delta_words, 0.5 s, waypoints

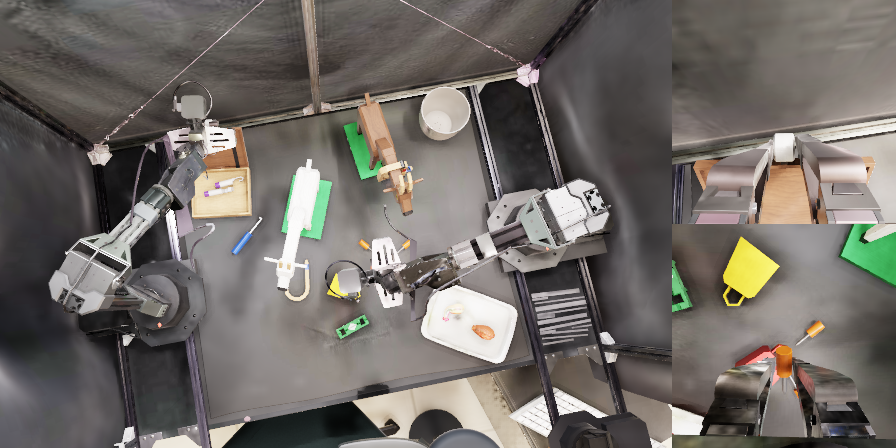R 107 1217 86, -17 97 15, -19 -19 96, 13. L -299 1203 430, -3 76 65, 100 1 4, 16. Camera 1346, 1 99 15, 100 -1 0

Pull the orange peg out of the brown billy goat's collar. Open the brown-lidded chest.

R right 40 down 40 near 60 tipnear 3 ccw 4 tipright 12 close 13 L up 1 away 4 ccw 1 open 20
